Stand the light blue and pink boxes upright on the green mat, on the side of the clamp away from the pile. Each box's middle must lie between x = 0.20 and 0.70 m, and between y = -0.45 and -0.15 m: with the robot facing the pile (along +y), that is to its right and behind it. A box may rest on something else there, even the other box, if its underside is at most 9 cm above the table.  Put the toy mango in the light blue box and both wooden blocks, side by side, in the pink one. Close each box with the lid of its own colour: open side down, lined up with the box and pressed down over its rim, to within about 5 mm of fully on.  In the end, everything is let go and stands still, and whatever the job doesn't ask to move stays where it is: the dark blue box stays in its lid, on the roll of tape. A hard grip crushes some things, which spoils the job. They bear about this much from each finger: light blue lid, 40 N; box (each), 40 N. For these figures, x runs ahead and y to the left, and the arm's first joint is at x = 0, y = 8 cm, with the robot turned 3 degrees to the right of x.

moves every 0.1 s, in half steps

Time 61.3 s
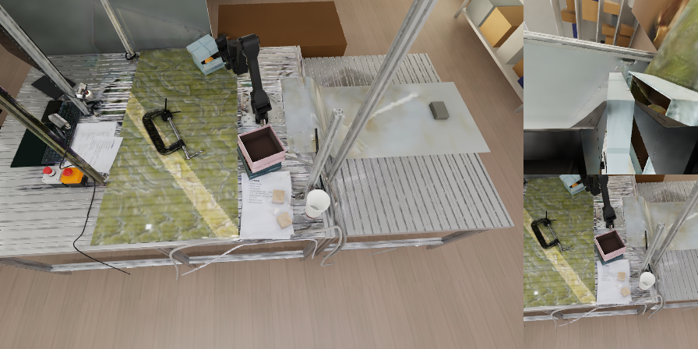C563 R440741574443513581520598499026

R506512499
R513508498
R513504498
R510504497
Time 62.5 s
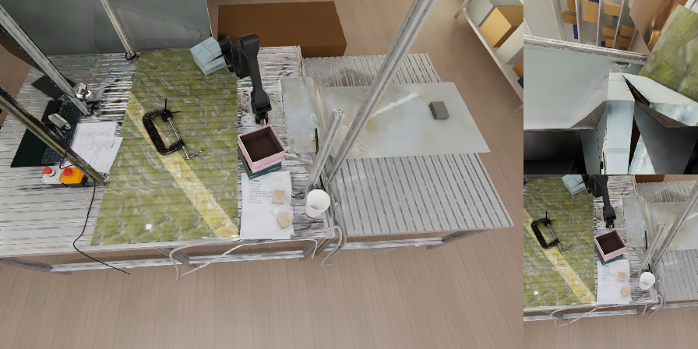C563 R444745573443512582519598499026

R500506500
R500506500
R502508499
R502508499501500502500
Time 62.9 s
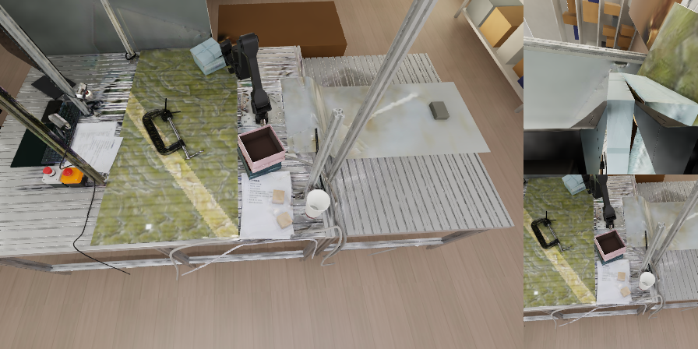C563 R444746573443511582518598499026

R502508499
R503508501502500504500
R500506500
hold
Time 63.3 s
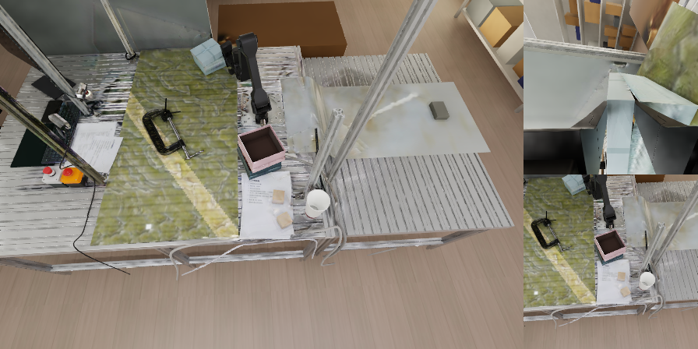C563 R444748573443509582516599501026

hold
hold
hold
R501498502500500500514
R500498500500500500507
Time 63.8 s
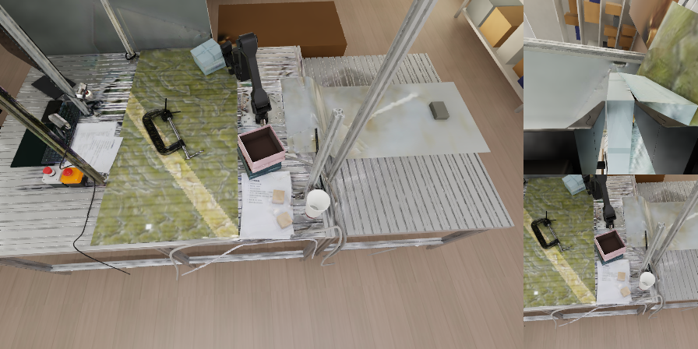C563 R444747573443509582516599501034

R505498493
R511504486497500499495
R512500483
R512498483
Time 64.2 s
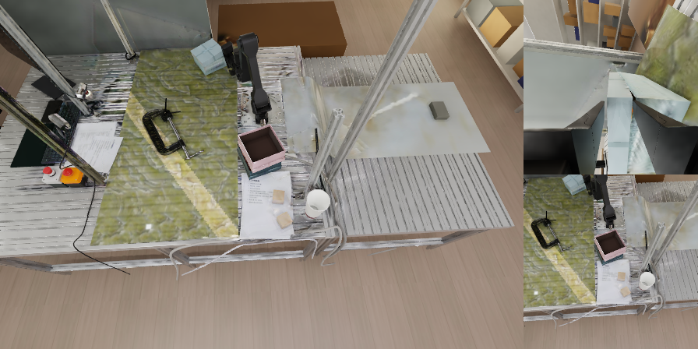C563 R446748571443510582516599500032

R508500489
R506500490
R508498489
R508498489
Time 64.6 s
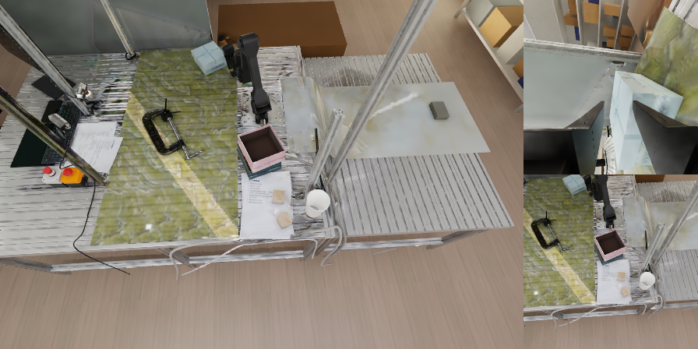C563 R448748569443510582516599500032

R506498490
R506500490
R507498492
R505498493
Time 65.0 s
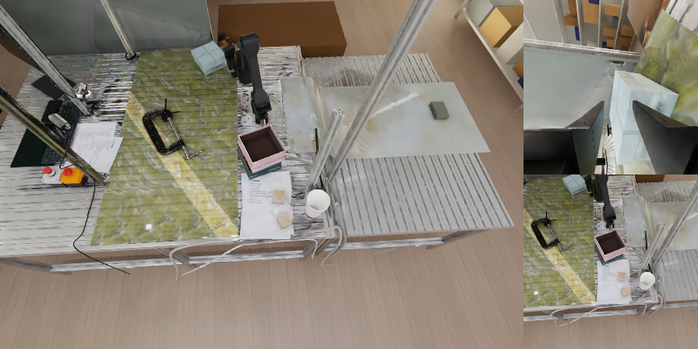C563 R449748567443510582516599500032

R503490496489500490500
R500484500475500481500
R500482500469500477500
R500482500469500477500
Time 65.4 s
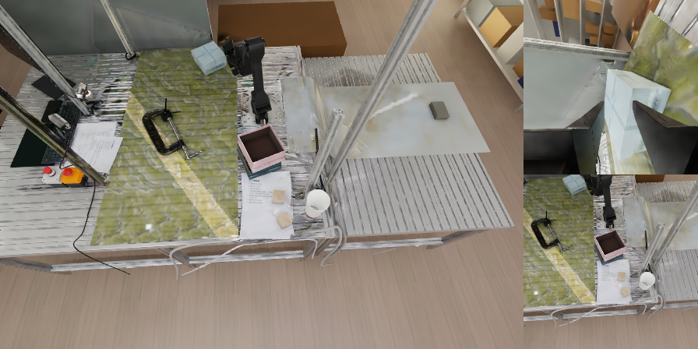C563 R449745567445529578528595484032

R500486500482500486500
R499496498493500495500
hold
hold
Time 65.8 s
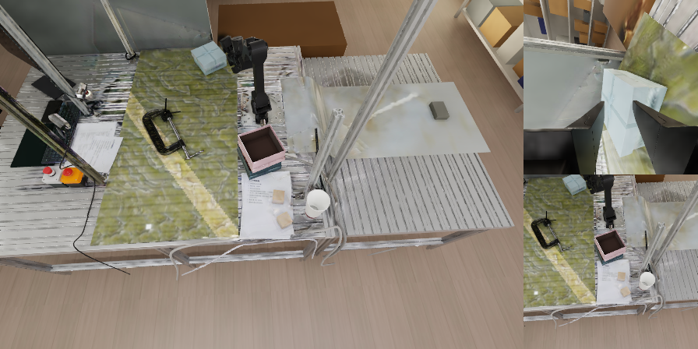C563 R449744567447536576532592478032

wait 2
R494500505496500497500
R489500510490500494500
R488500512488500493500
R488500512487500491500
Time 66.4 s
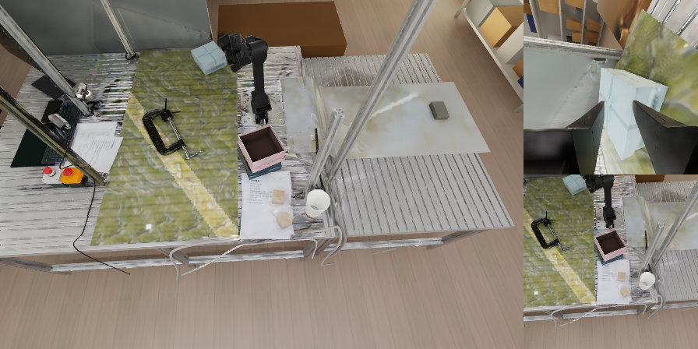C563 R447744568448543574535589473032

R486502513493500495500
R485504514
R485508514
R485504514
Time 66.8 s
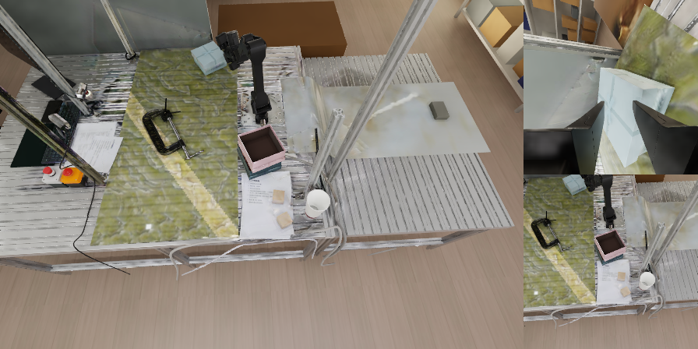C563 R444744571449545573537588471032

R485506514
R485506514
R485506514
R486506513
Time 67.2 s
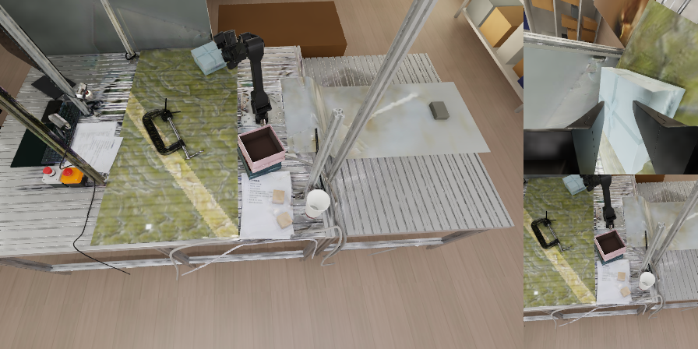C563 R441745574449545573537588471032

R493510508
R497516504
R501518502
R502520499
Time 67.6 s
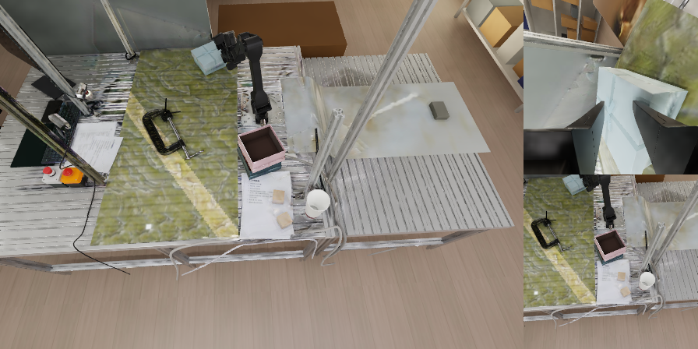C563 R440748575449545573537588472032

R502512499
R500510500
R500510500
R501500497
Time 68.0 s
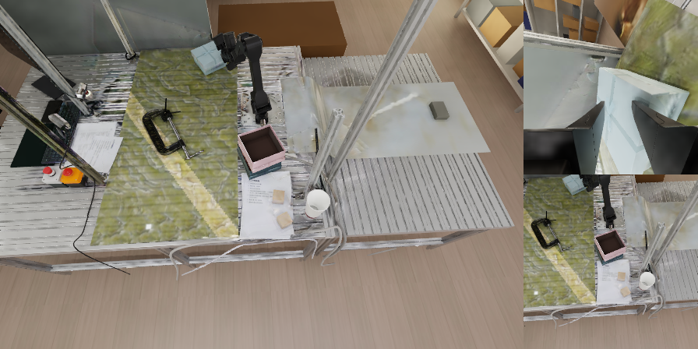C563 R440748575448544573537589472032

R501488497
R501482497
R500478500
R500476500
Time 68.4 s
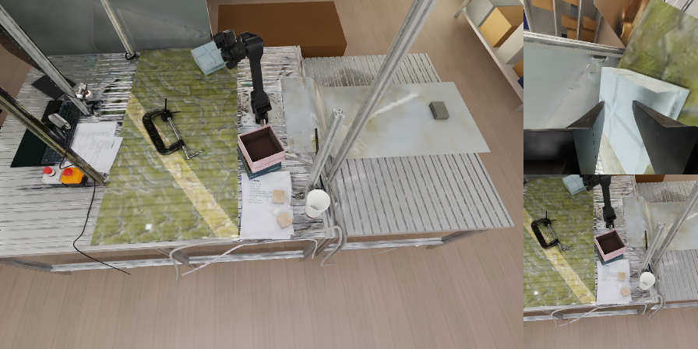C563 R440745575449546573537588471032

R500476500
R500484500
R500494500
hold
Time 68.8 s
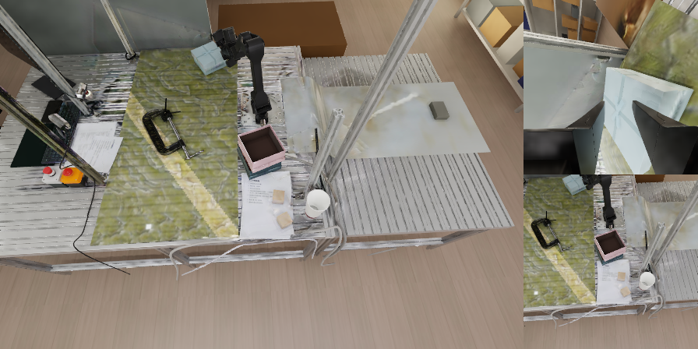C563 R440743575449546573537588471032

hold
R496500497
R484500490501494497500
R467498478502488495500
R449494467501482493500
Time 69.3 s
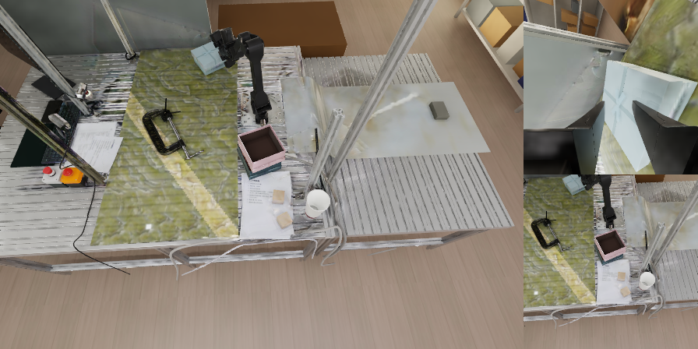C563 R436742572446546570541587473032

R432492451502476490500
R421492436503470488500
R409492422504464485500
R401486405506460484500
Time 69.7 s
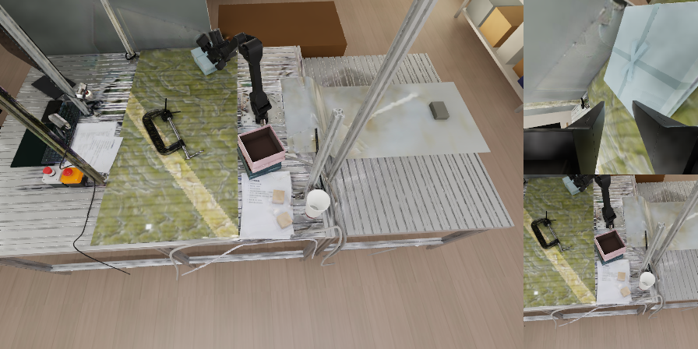C563 R419741558436551558553584485032

R399486387507454483500
R400484370509450482500
R403484349511446481500
R411482332514442482500
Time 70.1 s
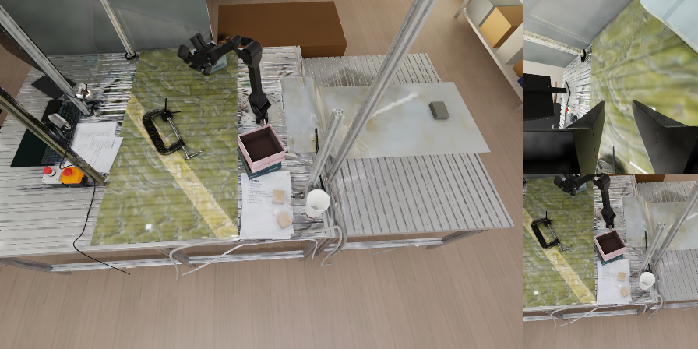C563 R399737531425556536563576512032

R424482319516440481500
R438480306518436482500
R456478293521432483500
R477474285522430485500
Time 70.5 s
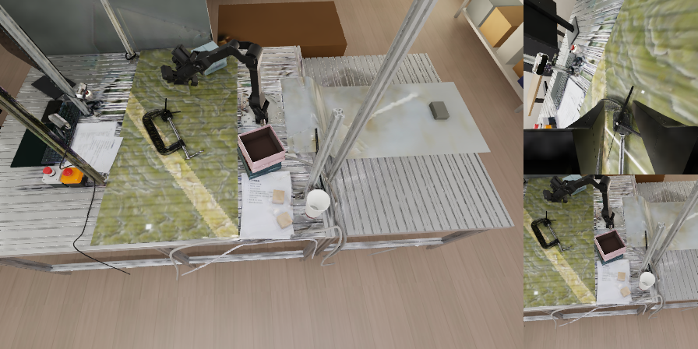C563 R387733491422563508557565550032

R502472282523428487500
R526474281523426489500
R548472286524424491500
R571470293525424492500
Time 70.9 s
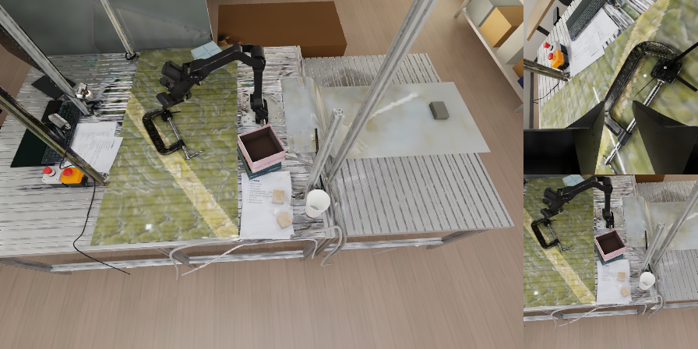C563 R393727447431570479526551582032

R594472307524424495500
R614472321525424497500
R631472338524422500500
R641470359523422502500
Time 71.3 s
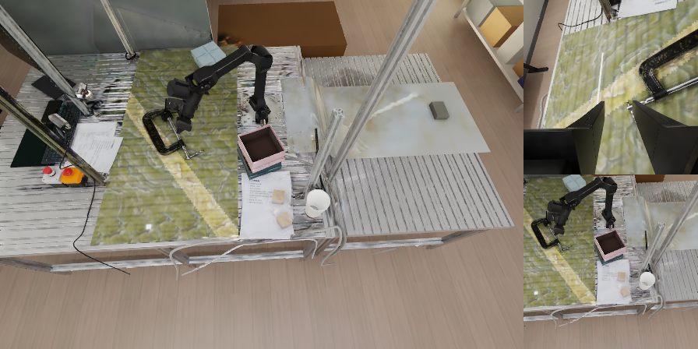C563 R417721412450576458478535591032

R650472382522424505500
R657474402520426506500
R659474424519428507500
R654474446519432507500
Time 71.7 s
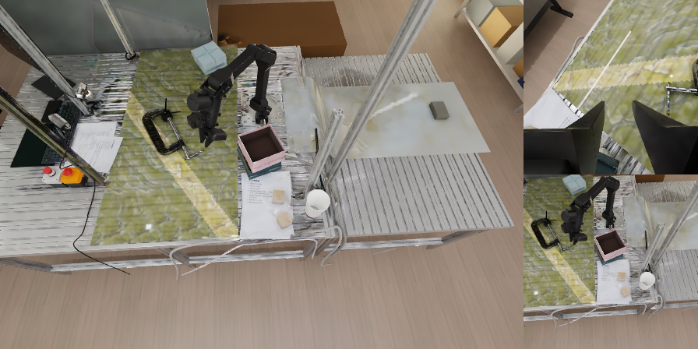C563 R448716393472581449434522571032

R649476464517434507500
R643478480515436508500
R632480492513440509500
R617480504511446508500
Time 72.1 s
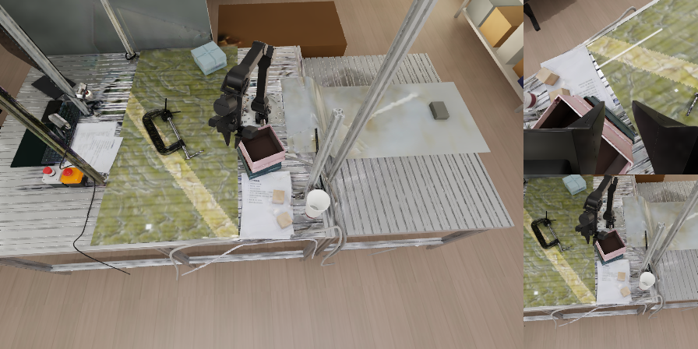C563 R476711389491586449408512538032

R604484512509450509500
R590486517508456507500
R578488520507462505500
R561488520505468506500
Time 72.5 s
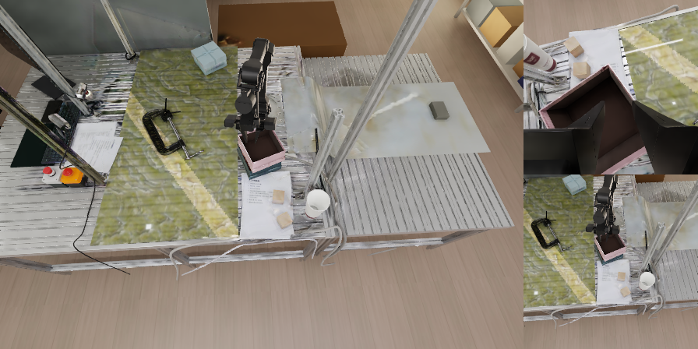C563 R493708393501588452401507510032

R548490517504474505500
R533494513502482504500
R518496509501490502500
R506498504
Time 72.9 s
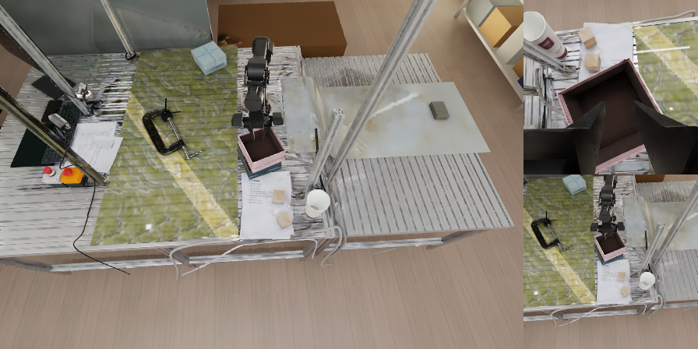C563 R499707395505589454400505499032

hold
hold
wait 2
R526510512504484503500
R582530541506450508500
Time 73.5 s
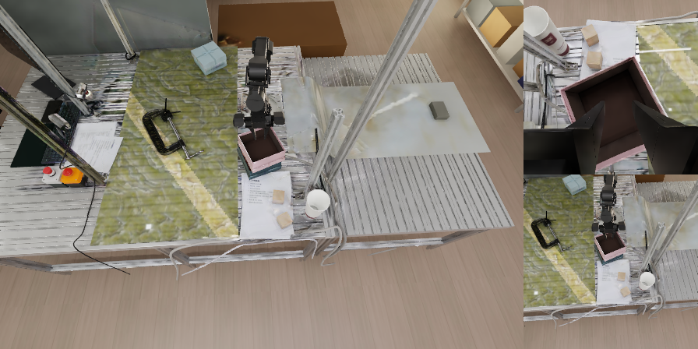C563 R503708397507589456400503491032

R616546571509424514500
R595540568508434512500
R543518535503468507500
R509504509501494502500
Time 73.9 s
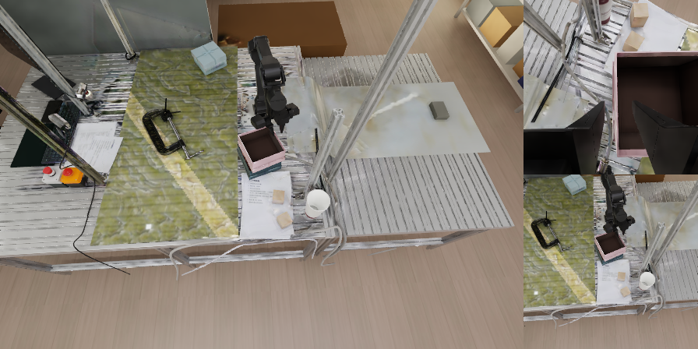C563 R518714407516592464410498456032

hold
hold
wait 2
R501512497497500499500
R500542496493500499500
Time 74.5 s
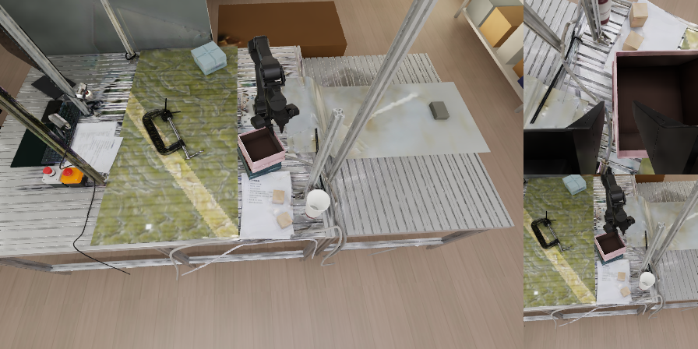C563 R518716407516591463410498457032

R499566494488500499500
R499558498490500498500
R498528501
R500504500
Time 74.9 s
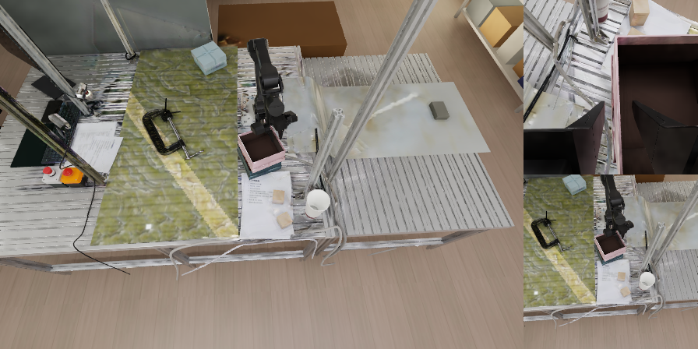C563 R517724406516589458410496457032

hold
hold
hold
hold
R500502500500498500474
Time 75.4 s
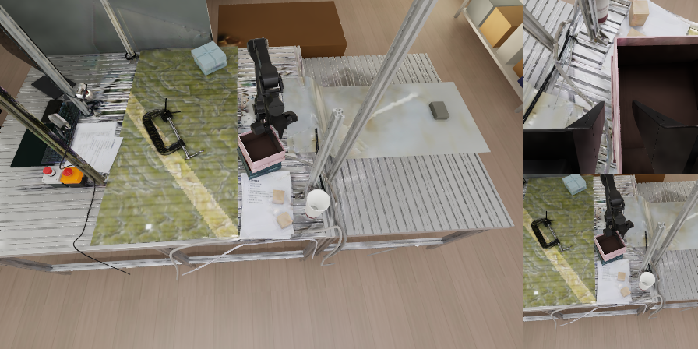C563 R517724406517589458410496457025

R500500500500500500474
R500500500500500500488
R500500500500500500505
R500500500500500500505
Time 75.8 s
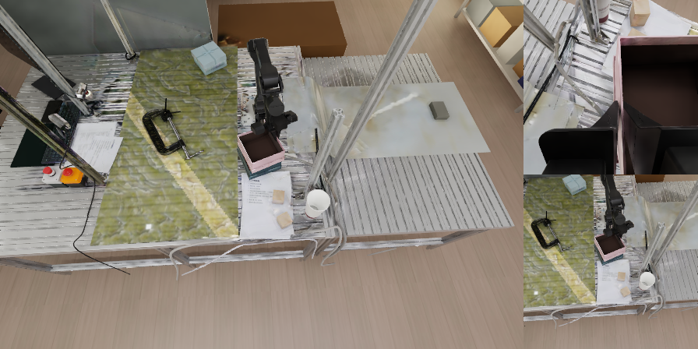C563 R517724406517589458410497457002

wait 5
R500480500
R501442502
R502430504
R501458502
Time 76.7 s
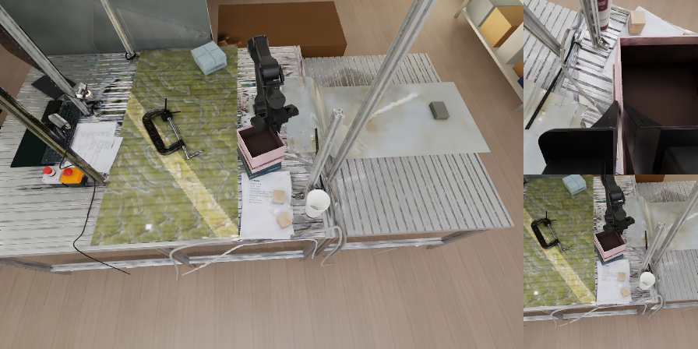C563 R518715407517589458410497457002

R500490500
hold
hold
hold
R497498499
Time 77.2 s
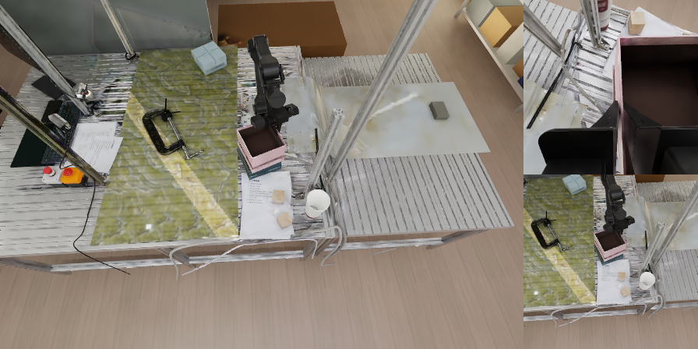C563 R518714406517589458410497457002

R487496491500506500500
R476494483500514500500
R460490473500522500500
R446486466500528500500
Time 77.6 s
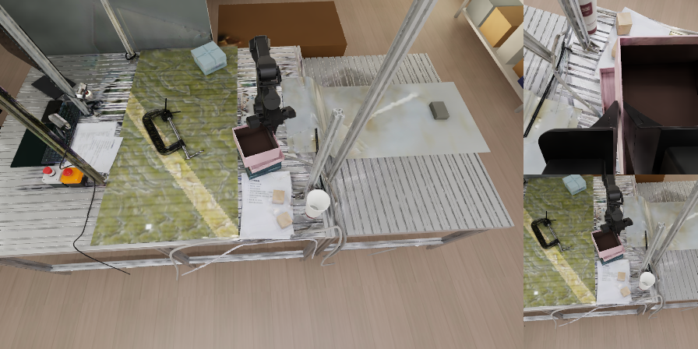C563 R512713402512589456406497467002

R431484462500534500500
R415484461502540499500
R399484464501544497500
R382484468499550498500
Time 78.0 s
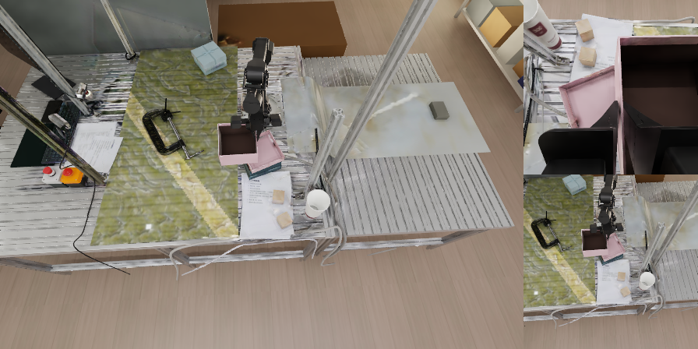C563 R493710395500589455400497495002

R368484475500554500500
R354484483502556499500
R342486498502558499500
R334488515499562498500
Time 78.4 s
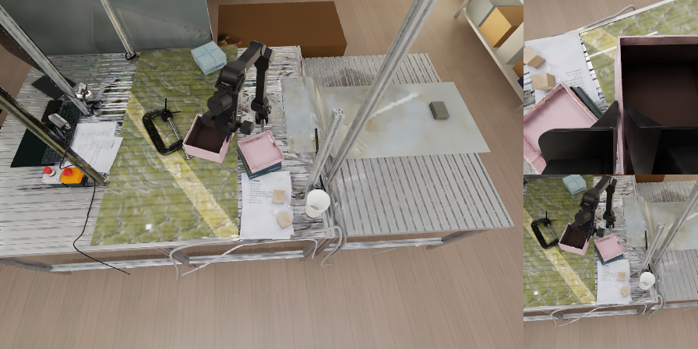C563 R464707393483589459406498534002

R328492534499564498500
R323492556499564498500
R324496578500564500500
R328498600500564500500
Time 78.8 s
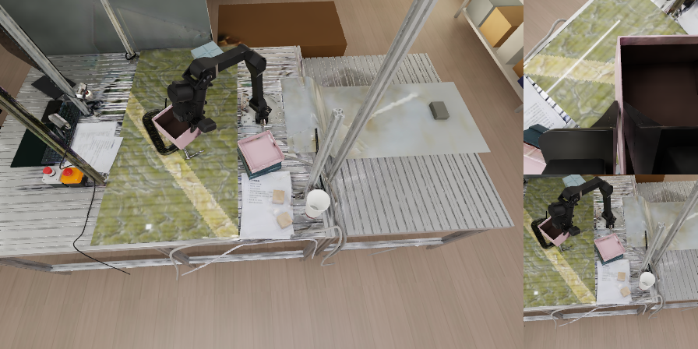C563 R428706405467589470431498572002

R337502618499564498500
R351504634499564498500
R367508648500562500500
R385510657500558500500
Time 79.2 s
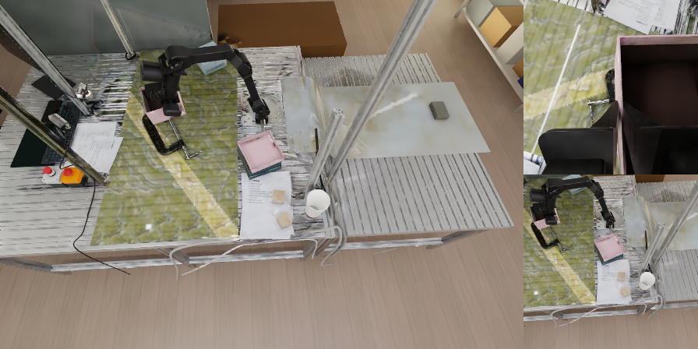C563 R399707433458590487468499595002

R402510660498554501500
R420510662498552501500
R440512657499548498500
R455512646499542498500
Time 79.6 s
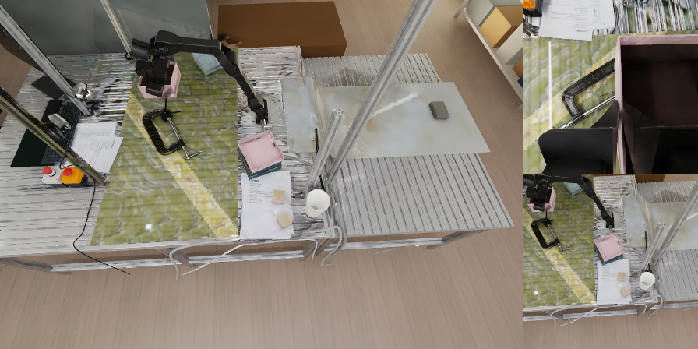C563 R384710465456590502503499600002

R470512632500536500500
R481512613500532500500
R488510590500526500500
R494506565498518501500
